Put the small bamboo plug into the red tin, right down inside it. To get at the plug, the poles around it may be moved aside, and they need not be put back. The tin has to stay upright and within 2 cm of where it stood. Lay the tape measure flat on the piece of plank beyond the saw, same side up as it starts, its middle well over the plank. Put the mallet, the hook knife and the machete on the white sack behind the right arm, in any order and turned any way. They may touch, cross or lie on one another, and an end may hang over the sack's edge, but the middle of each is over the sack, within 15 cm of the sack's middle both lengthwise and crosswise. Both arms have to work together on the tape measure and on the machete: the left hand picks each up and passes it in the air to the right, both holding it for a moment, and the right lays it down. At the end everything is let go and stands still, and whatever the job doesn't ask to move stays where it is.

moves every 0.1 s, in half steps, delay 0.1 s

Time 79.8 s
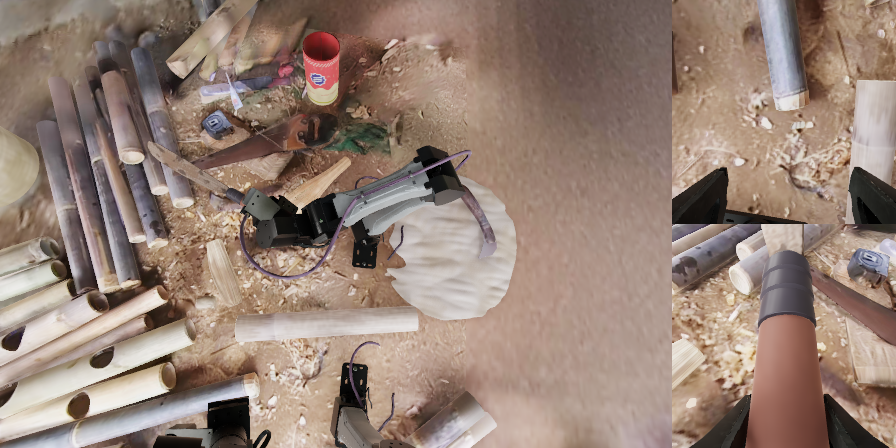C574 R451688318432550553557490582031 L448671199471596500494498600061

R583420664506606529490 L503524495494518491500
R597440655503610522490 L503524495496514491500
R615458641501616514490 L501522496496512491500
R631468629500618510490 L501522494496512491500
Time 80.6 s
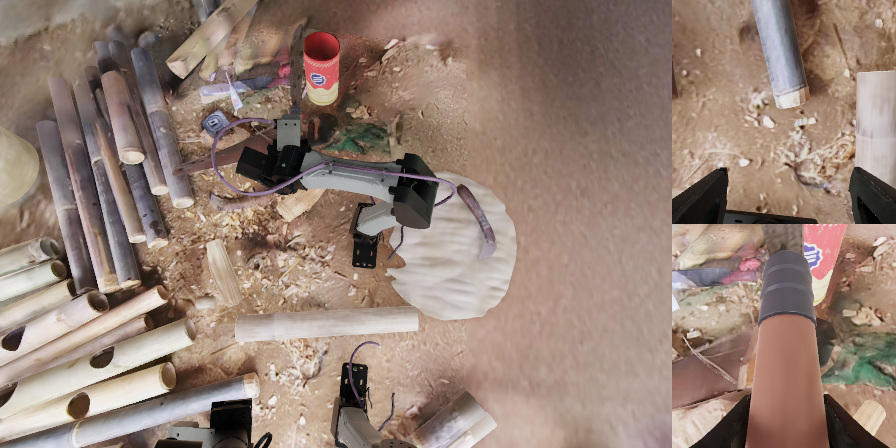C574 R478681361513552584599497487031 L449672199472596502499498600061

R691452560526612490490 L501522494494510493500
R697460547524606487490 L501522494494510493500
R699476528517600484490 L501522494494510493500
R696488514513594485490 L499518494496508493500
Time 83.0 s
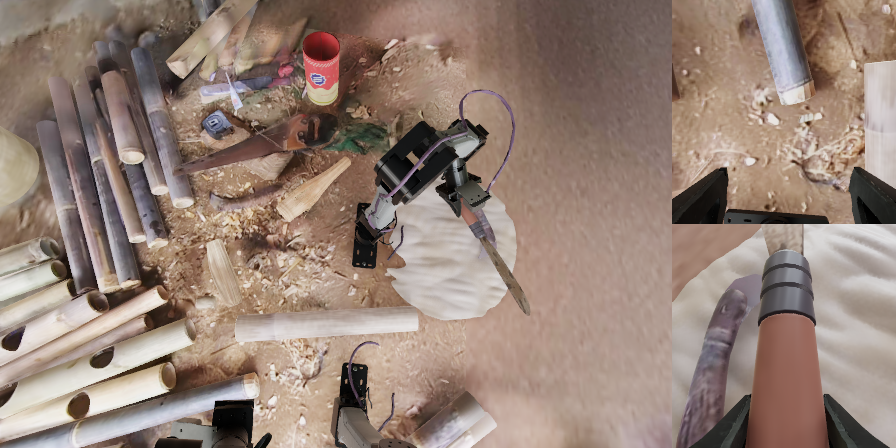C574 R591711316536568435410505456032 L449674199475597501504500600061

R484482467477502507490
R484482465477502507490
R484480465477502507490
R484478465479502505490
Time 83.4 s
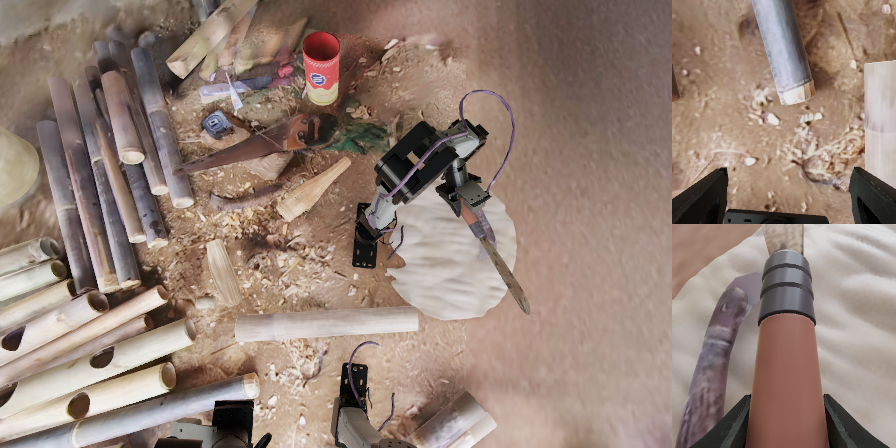C574 R591712316536568436410505456032 L449674199475597501504500600061

R484478465479502505490
R483478467479502505490
R482478465479502505490
R482478465479502507490
R482478465479502505490
R482478465477502505490
R484478465477502505490
R484478465477502505490
R484478465477502505490
R484478465477502505490
R484478465477502505490
R484478467477502505490
R485478469479500505490
R488480474482500504490
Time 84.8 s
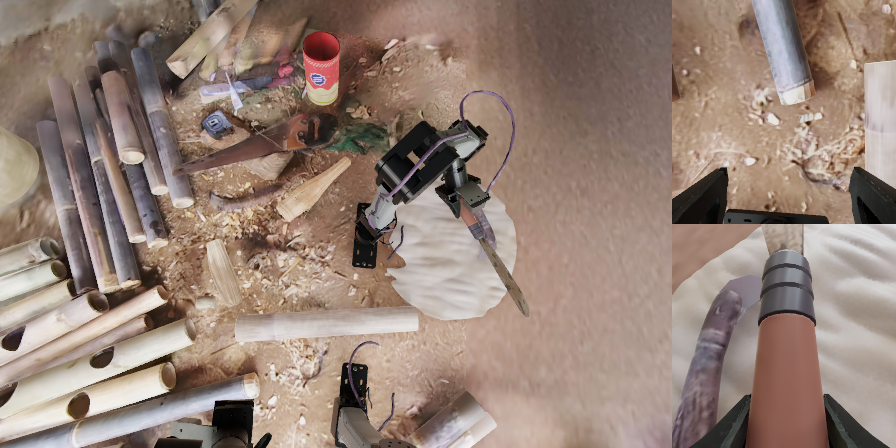C574 R590711315534567434410503456032 L449674199475597501504500600061

R491482477484500501490
R491482477484500501490
R491482479484498501490
R491482479484498501490
R491492479486498503490
R493500479486498503490
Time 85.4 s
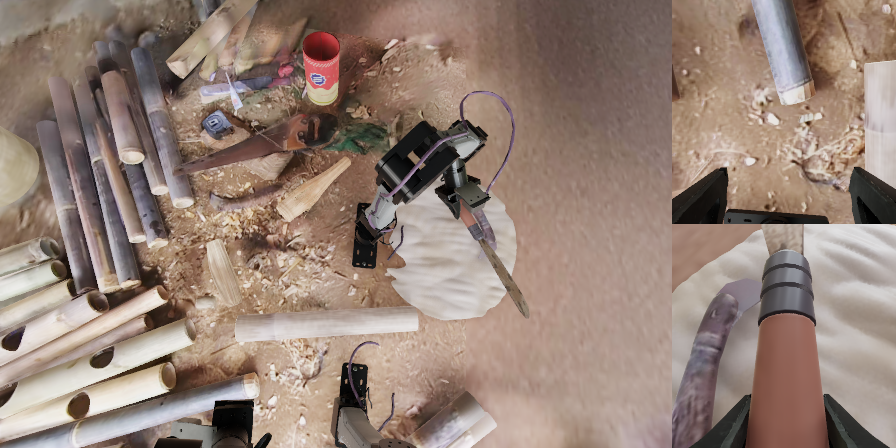C574 R590711314534566433410502457032 L449674199475597501504500600061

R494526481488498503490
R497546484490498502490
R499564488493498504490
R502570491
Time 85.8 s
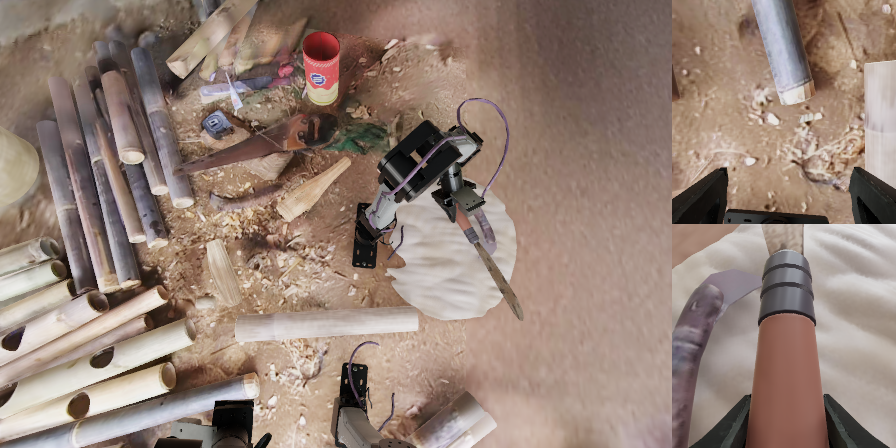C574 R588717313532566432410499457032 L449674199475597501504500600061

R505560495
R505552497
R505534497
R503522495
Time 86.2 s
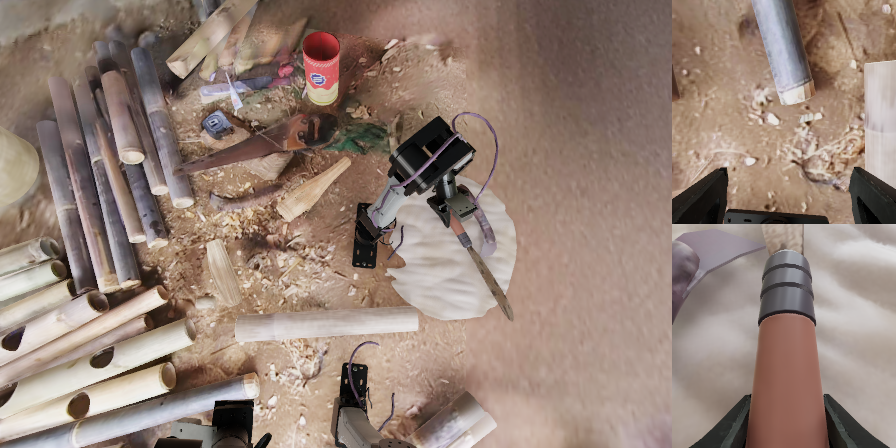C574 R588727312531566432410498457032 L449674199475597501504500600061

R501510494496498501514
R498504492
R497500495496498501519
R491498496497498505509
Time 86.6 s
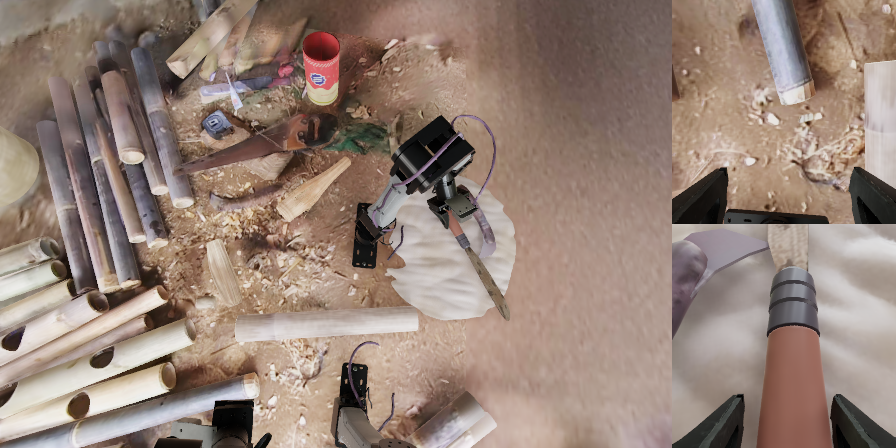C574 R590729312534565432410502457046 L449674199475597501504500600061

R484474503497500507506
R480448511498500509500
R476410522500498508500
R470382533500498508500
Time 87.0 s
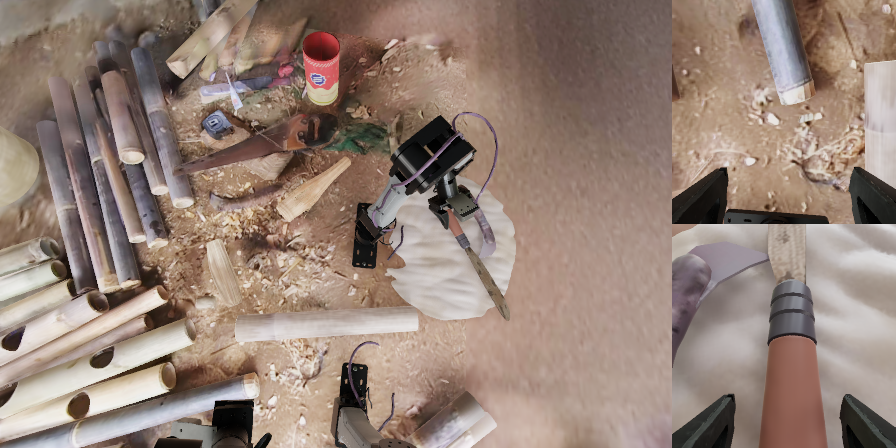C574 R590725313534564431410501457053 L449674199475597501504500600061

R456390544496484519500
R443408547491472533500
R427446559485448552500
R419472571480430568500
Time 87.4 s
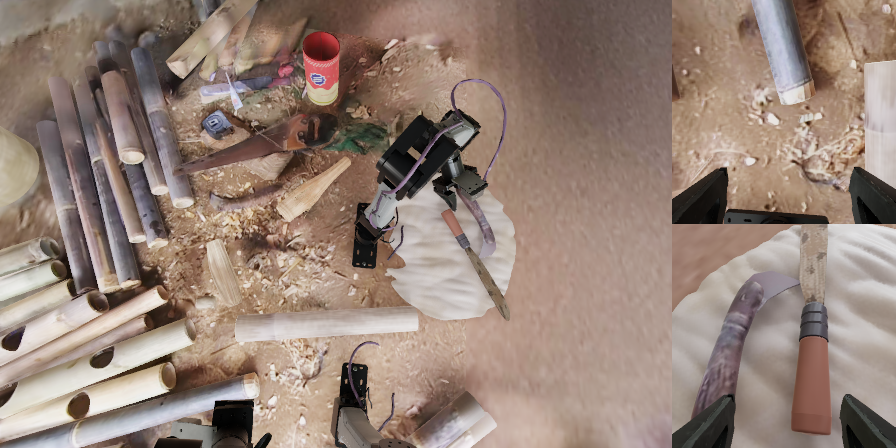C574 R589708323541564435416500446053 L449674199475597501504500600061

R411494581476412577506
R408504586474402579506
R401506583472396578506
R399506581470392576500
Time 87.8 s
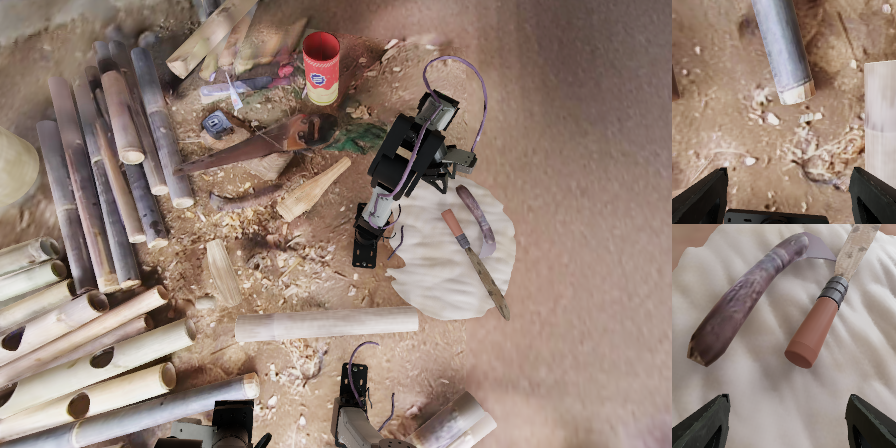C574 R579707337549570447451472417059 L449674199475597501504500600061

R393506575467390573500
R390504569466388571500
R384502560464386567506
R381502555463384563506
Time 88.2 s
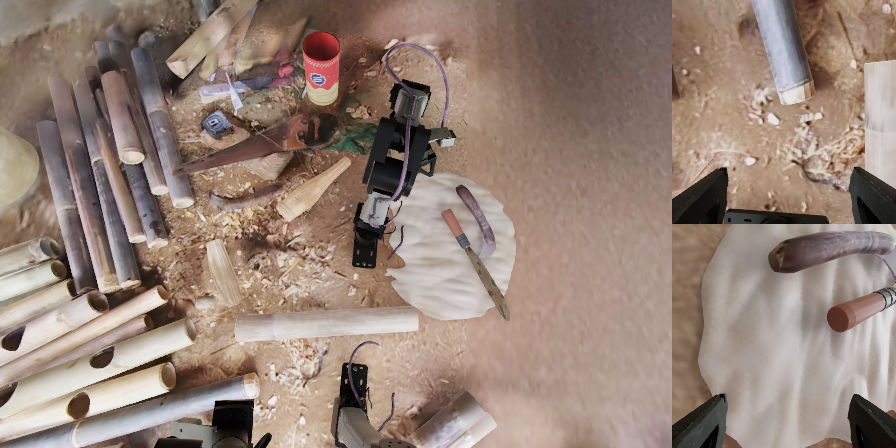C574 R565707350552577464513451414063 L449674199475597501504500600061

R377502545462382560505
R375502536461382558500
R373498528463380553500
R369496520462378551500
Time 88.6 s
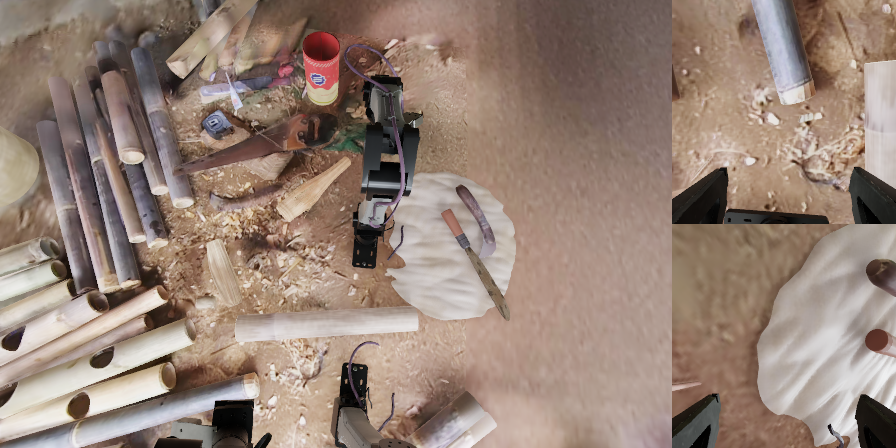C574 R549708359550584480568448449069 L449674199475597501504500600061

R367496511461376547506
R366496505461376545506
R367494492460376542505
R368492486461374539500
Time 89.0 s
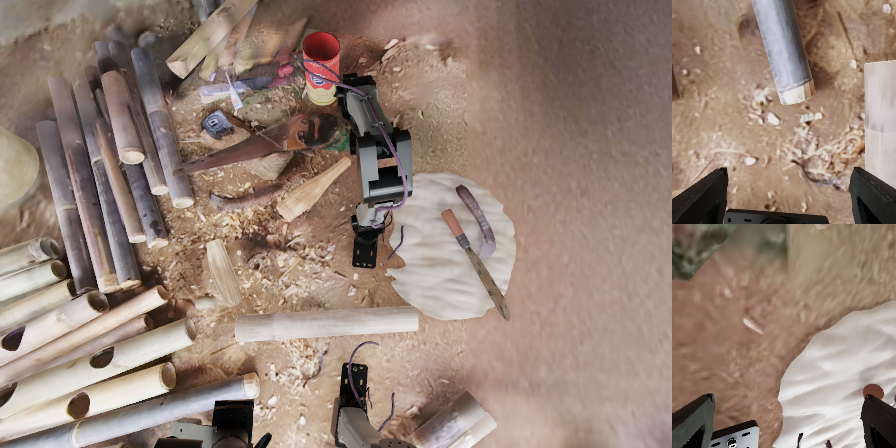C574 R531708363543590494590458509075 L449674199475597501504500600061

R369490473463374537500
R370490465463372537500
R374488456465372534506
R374488450464370532506
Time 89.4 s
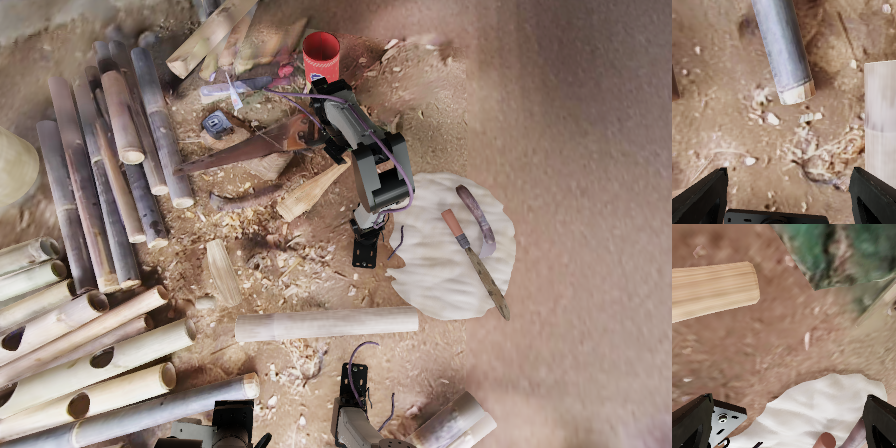C574 R513707361533594503569474568077 L449674199475597501504500600061

R378486439466370530505
R381484432466370530500
R389482422468368530500
R394482417467368528500
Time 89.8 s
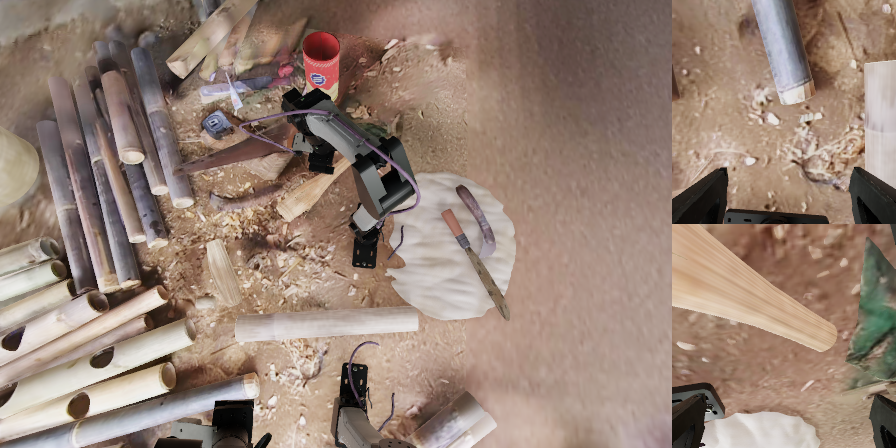C574 R497706355521597508514489598083 L449674199475597501504500600061

R403486413469374527505
R411492411471380525505
R430504423474404522500
R445516434478426519500
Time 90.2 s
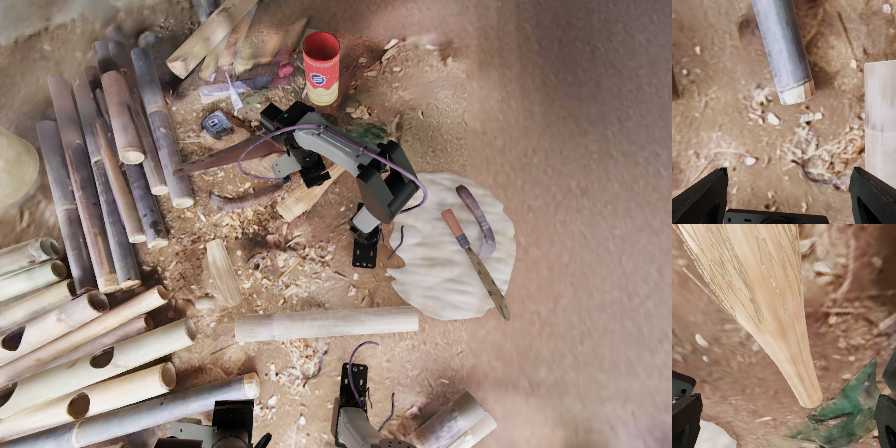C574 R484705346510599507455498589088 L449674199475597501504500600061

R465524450481454516500
R477526460483472514500
R481516467485484514500
R481506471487490513500
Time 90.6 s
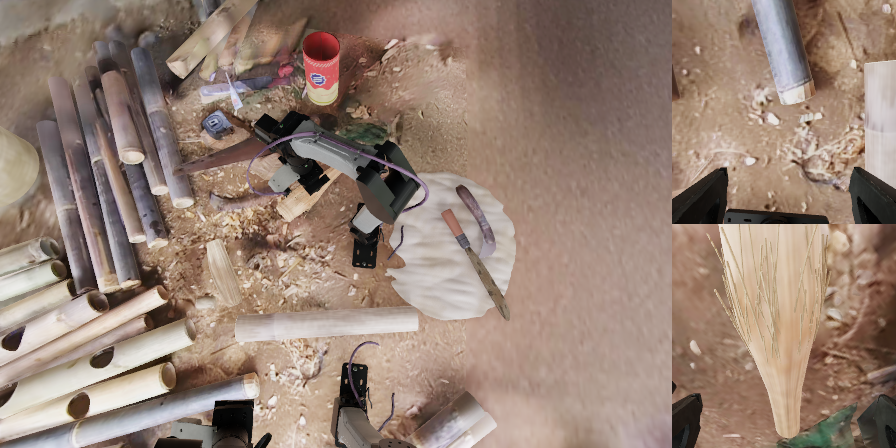C574 R481708342507600505436500577088 L449674199475597501504500600061

R481500471486492511500
R485500470486494511500
R485500469486494509500
R485500469486494509500
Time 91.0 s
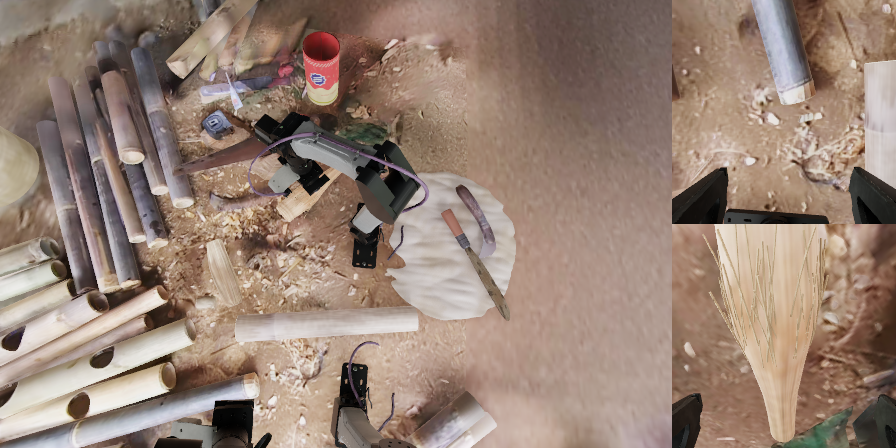C574 R480709342506600505435499576088 L449674199475597501504500600061

R487500468486494509500
R487500470486494509500
R487500470486494509500
R487500470486494509500
R487500468486496509500
R487500468486496509500
R490500472486496509500
R492500473487496507500
R492500475487496507500
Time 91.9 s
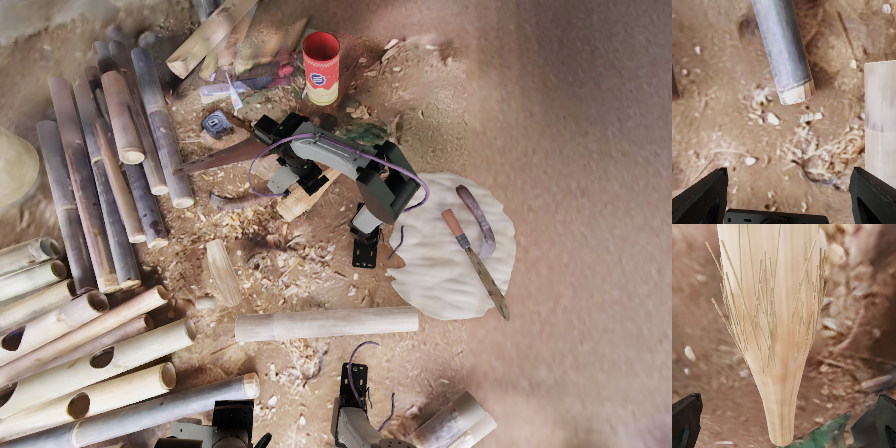C574 R479709342504600505434499575088 L449674199475597501504500600061

R492500475487498507500
R492500475487498507500
R493500477489498506500
R493500477489498506500
R493500477489498506500
R493500477489498506500
R493500477489498506500
R493500477489498506500
R493500479489498506500
R497500484493498504500
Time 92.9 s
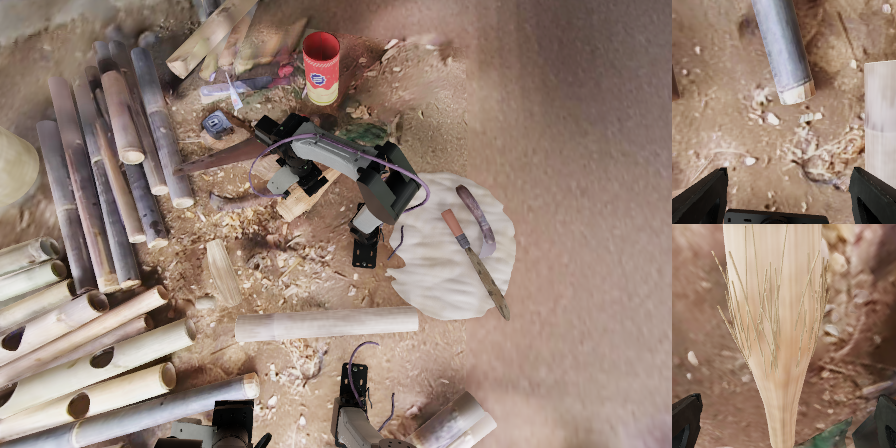C574 R479709340502600502434500575088 L449674199475597501504500600061

R499500488
R500500492
R501500494
R501500496
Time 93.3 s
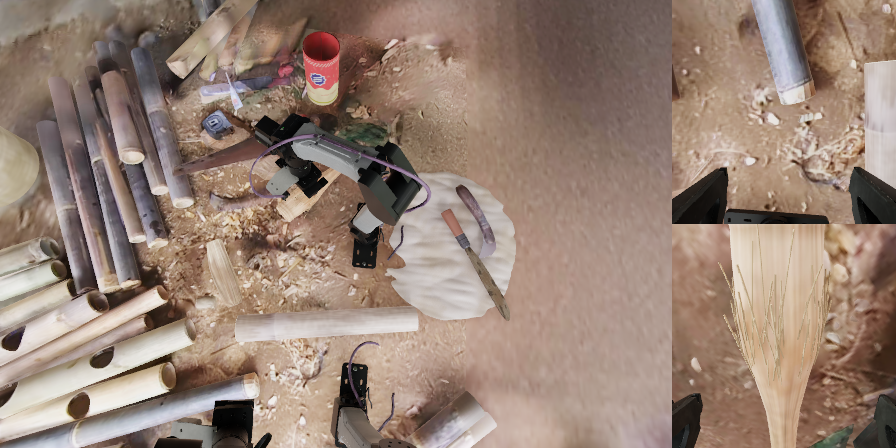C574 R478709339501600500433500575088 L449674199475597501504500600061

R501500496
R503510495
R503518497
R506542499
R505558503
R502570508
R495572513
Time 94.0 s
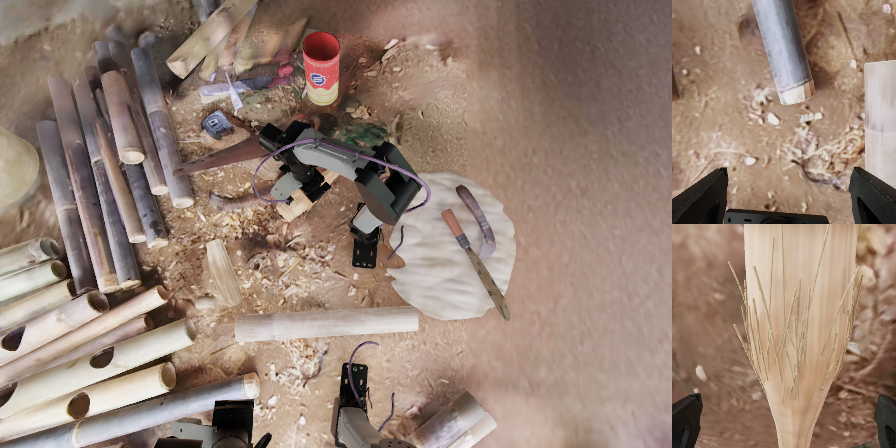C574 R481715337503600498433504574088 L449674199475597501504500600061

R489566517503498505500
R487562517503500505500
R487550517503500505500
R487542515503502505500
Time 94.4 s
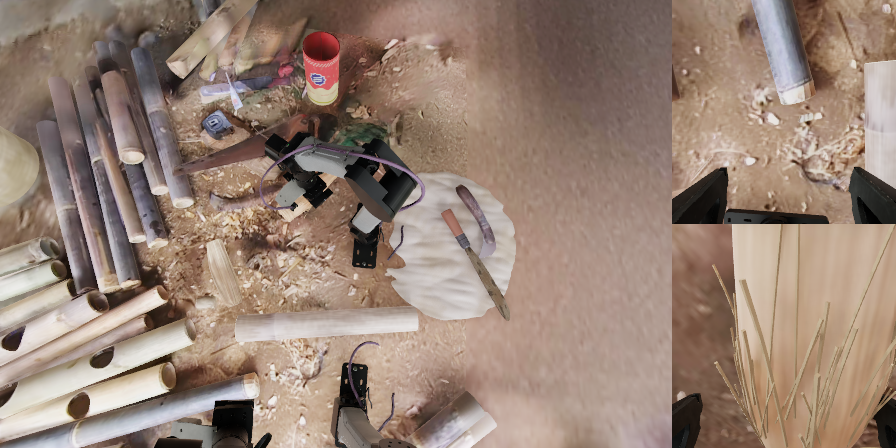C574 R481725337503600498432504573088 L449674199475597501504500600061

R489528515
R492520512
R494512511500502502460
R498510509500502500460
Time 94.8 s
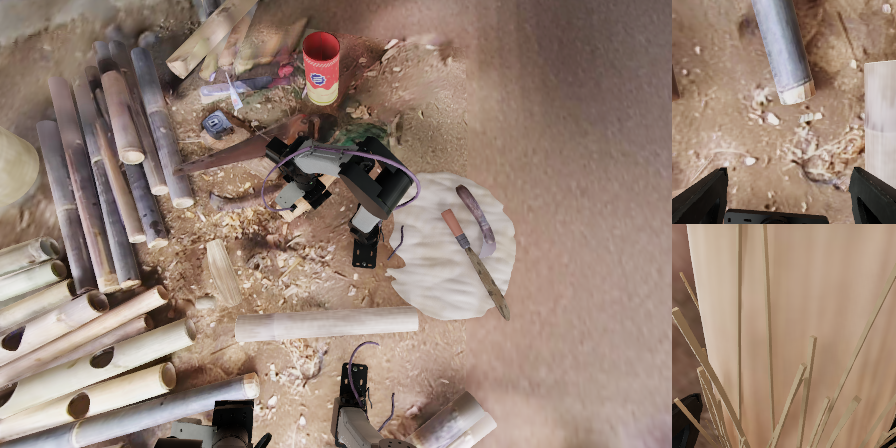C574 R480729338501600500431501573079 L449674199475597501504500600061

R503510505498502498472
R505510503498502498473
R505510503498502498473
R503510503500502498473
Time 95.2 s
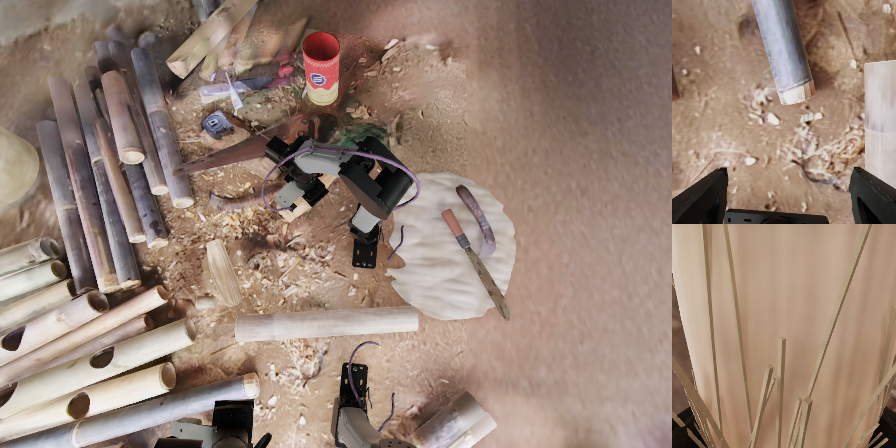C574 R480729338500600500431500573069 L449674199475597501504500600061

R505510503
R505510503
R503510503
R505510503
R505510503
R505496505
R505484505
R510446508
R512408510
R512374516
R510360516
R514388509
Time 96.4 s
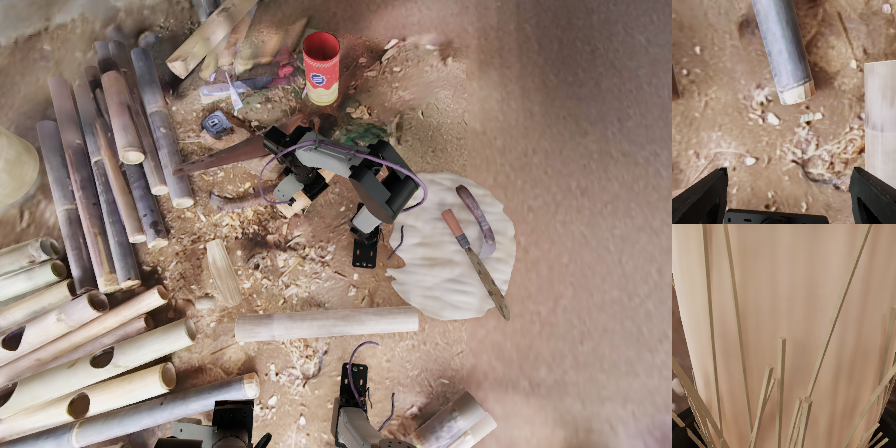C574 R480717340500600500431500573069 L449674199475597501504500600061

R522418499497502495490
R523454495494502493490
R516470499497502495490
R507478503
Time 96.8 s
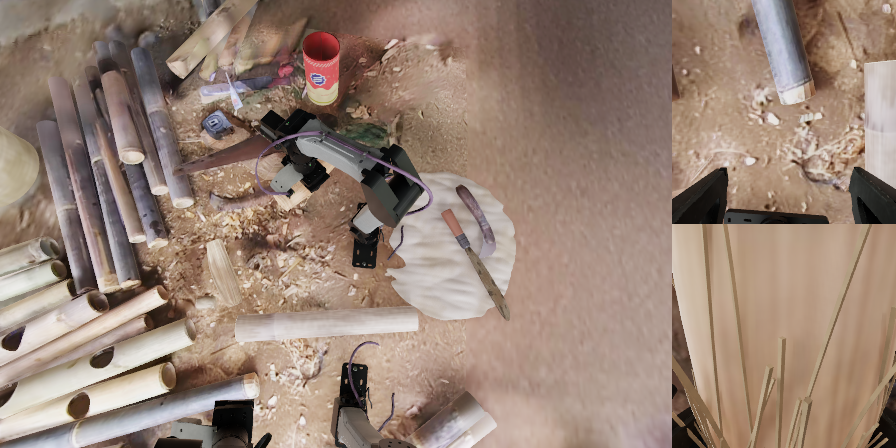C574 R481707340501600499431501573069 L449674199475597501504500600061

R500478508
R496480511
R496480511
R496480511
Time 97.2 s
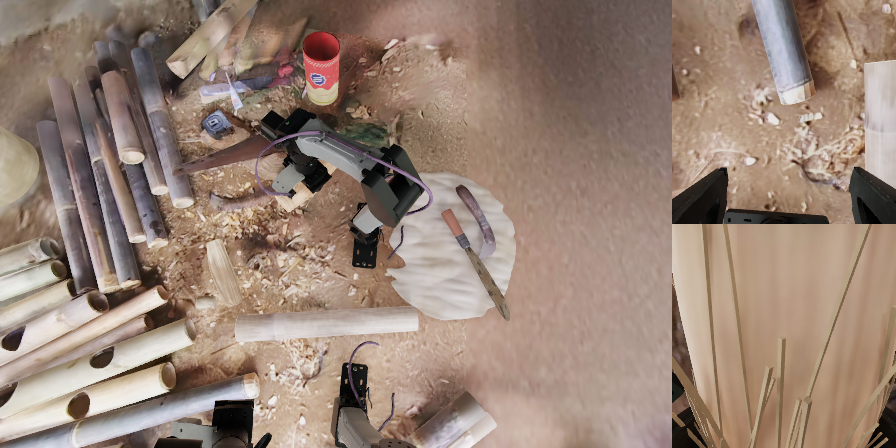C574 R482707339503600497432504573069 L449674199475597501504500600061

R496480511
R496480511505502503490
R496480511
R496484511
R498486509
R498486509
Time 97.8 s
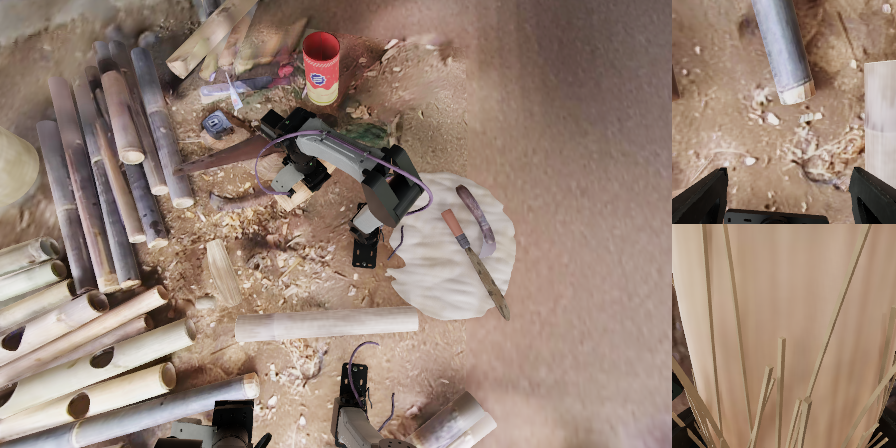C574 R482706340502600498432503573069 L449674199475597501504500600061

R498486509
R498486509
R498486509
R498490509
R501494506
R503498503
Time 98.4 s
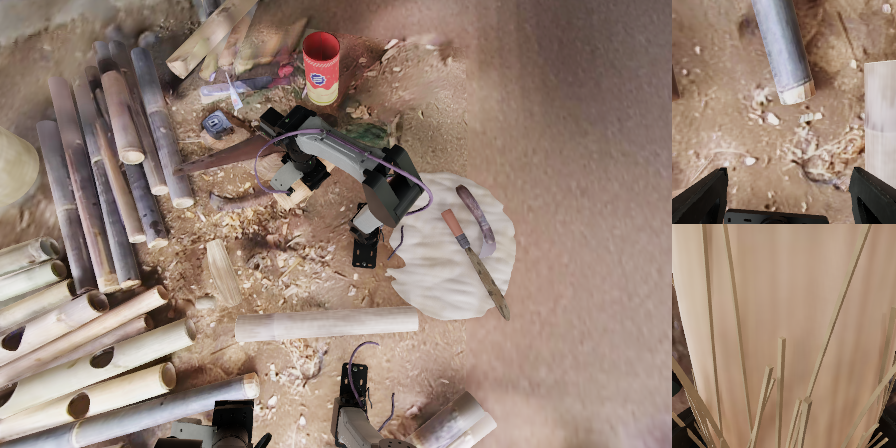C574 R482704340501600499432502573069 L449674199475597501504500600061

R503498503
R503498503
R501498504
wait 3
R510498510502508502490
R518498517502514502490
R542498532504530501490
R558500542506544501490
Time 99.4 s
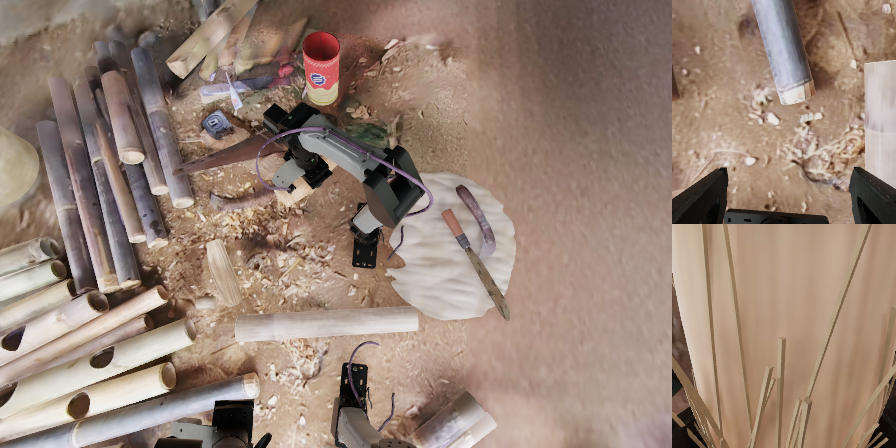C574 R484704342501600499436501577069 L449674199475597501504500600061

R587502551506562499490
R606506553505574497490
R620510545507580494490
R625510536507582494490
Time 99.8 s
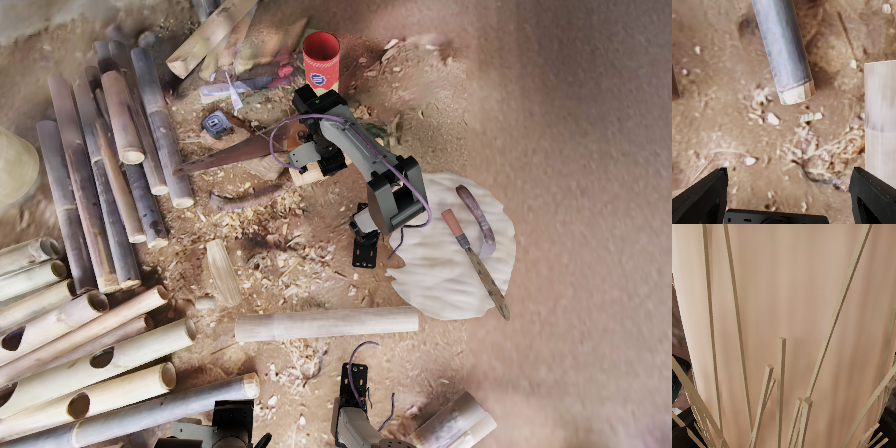C574 R495702351499600502460497591069 L449674199475597501504500600061

R623510520507582494490
R624510514507582494490
R623512500507582492490
R623512491507584492490
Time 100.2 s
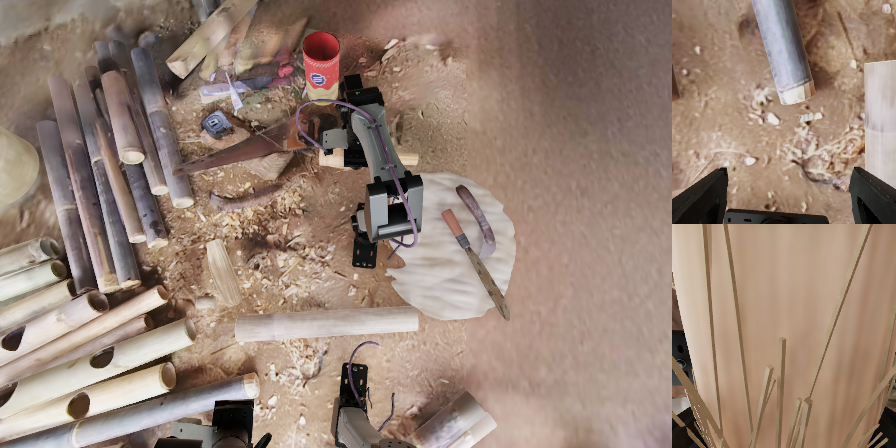C574 R518702356503600506511494599069 L449674199475597501504500600061

R620512478507584492490
R616512470508584492490
R611512457508584490490
R608512450506582489490
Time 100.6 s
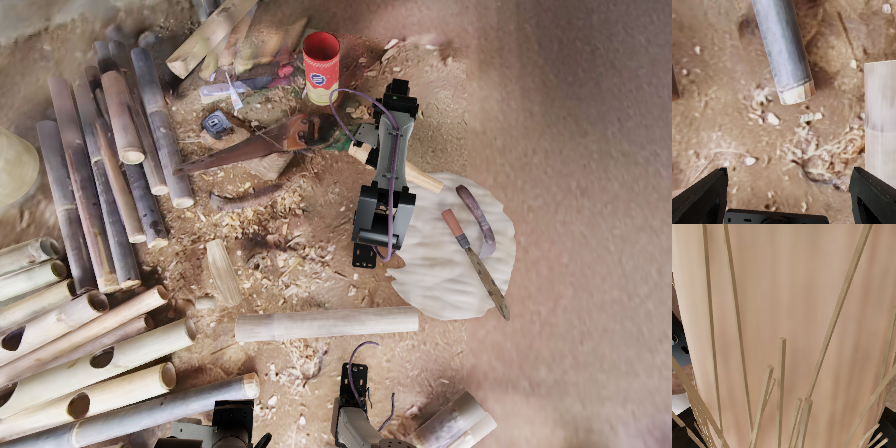C574 R538702351509599506555491583069 L449674199475597501504500600061

R601512439506582489490
R596512432506582489490
R585512422505582487490
R578512415503582487490
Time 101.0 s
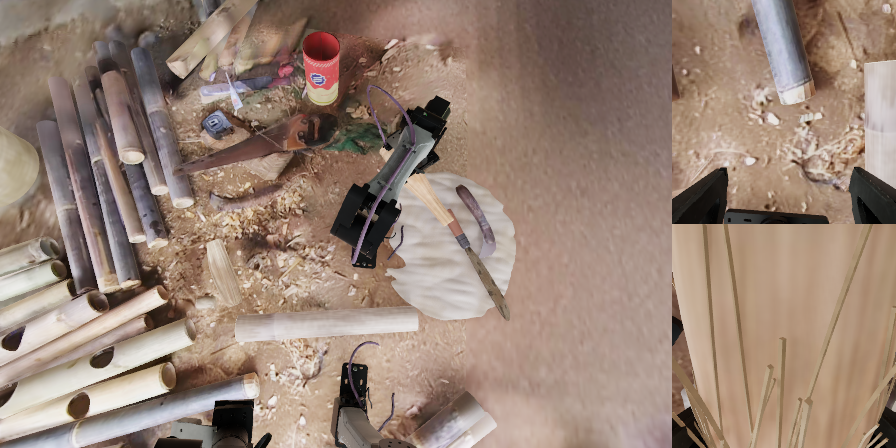C574 R554702340514599503586486550069 L449674199475597501504500600061

R565524422501572487490
R556536428502564489490
R542560448500544490490
R535574464502530489490
